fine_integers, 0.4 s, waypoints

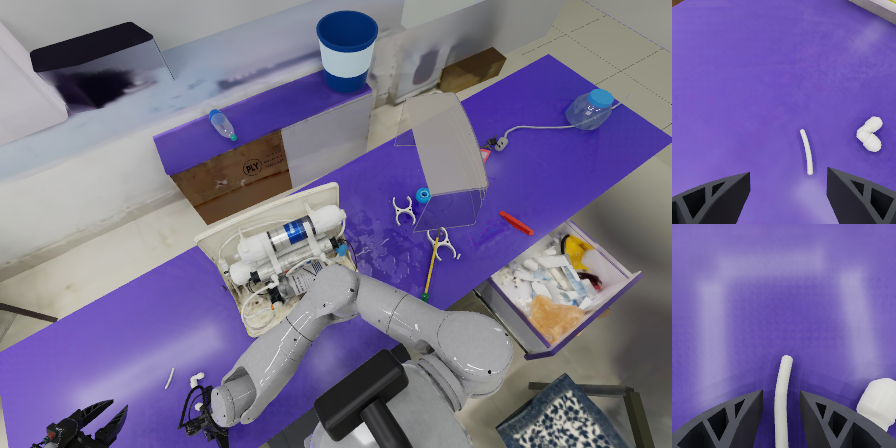R 207 347 14, 7 58 -81, 99 -12 0, 21. L 341 476 142, 43 -55 -72, -78 -63 2, 49. Camera 82 29 1018, 39 -25 -89, -55 -84 0
20683,34728,1378,-19897,-17589,-6406,2083,34126,47599,14219,23835,-11239,9581,4936

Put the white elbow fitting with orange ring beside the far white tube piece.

20745,34771,3163,-19877,-17523,-6416,2090,34093,47579,14195,23840,-11235,9569,4956
